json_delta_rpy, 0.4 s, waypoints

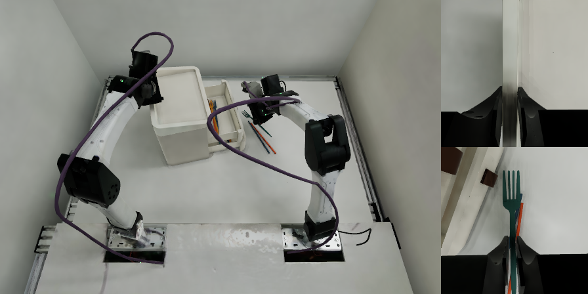R 457 -134 78, 42 36 -84, 64 -77 -1, 6. L 415 254 262, 69 18 -70, 26 -97 0, 15. Camera -175 12 950, 50 0 -87, 1 -100 0

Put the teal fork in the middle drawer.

{"right": {"position": {"x": 43.5, "y": 60.3, "z": 111.2}, "rotation": {"roll": 13.8, "pitch": 3.3, "yaw": -22.4}, "grip": 0.00}, "left": {"position": {"x": 0.2, "y": -1.0, "z": -5.8}, "rotation": {"roll": -0.2, "pitch": 1.4, "yaw": 0.0}, "grip": 0.00}}
